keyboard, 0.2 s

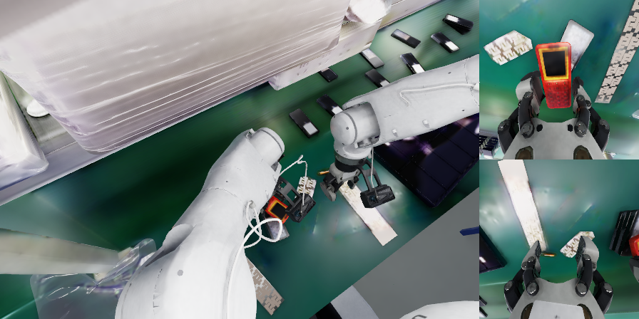R 297 664 209, 14 93 -34, -93 1 -36, 71. L 94 679 175, 22 96 -18, -69 2 -73, 55. Camera 768, 1 91 42, 100 -1 0

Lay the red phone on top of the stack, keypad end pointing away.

L> d3 f1 s3 k1 e7 x39
